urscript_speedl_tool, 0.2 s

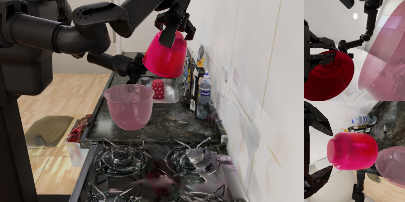R 87 231 1164, -1 57 82, -93 -31 21, 95. L -31 327 1204, 17 -55 -81, 90 42 -10, 6. Camera 747, 0 41 91, 100 0 0

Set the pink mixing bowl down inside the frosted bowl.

speedl(in_tool([0.006, -0.005, -0.062, 0.00, 0.00, 0.00]), a=5) # right
rq_move(0) # right
speedl(in_tool([0.016, 0.007, -0.019, -0.04, -0.03, -0.06]), a=5) # left
rq_move(255) # left
